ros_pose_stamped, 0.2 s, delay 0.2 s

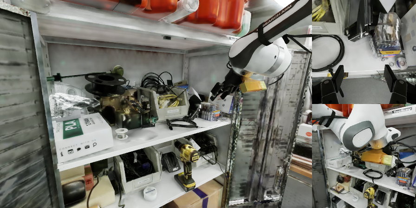R 671 -158 145, 62 -1 -78, 1 -100 2, 71. Camera 162 448 275, 86 -45 -22, -46 -89 1
pose: {position: {x: 0.6710, y: -0.1582, z: 0.1445}, orientation: {x: 0.944, y: 0.006, z: 0.329, w: 0.006}}
gripper: {position: 0.0705}

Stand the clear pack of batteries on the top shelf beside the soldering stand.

pose: {position: {x: 0.7127, y: -0.1995, z: 0.1257}, orientation: {x: 0.945, y: 0.003, z: 0.328, w: 0.004}}
gripper: {position: 0.0704}
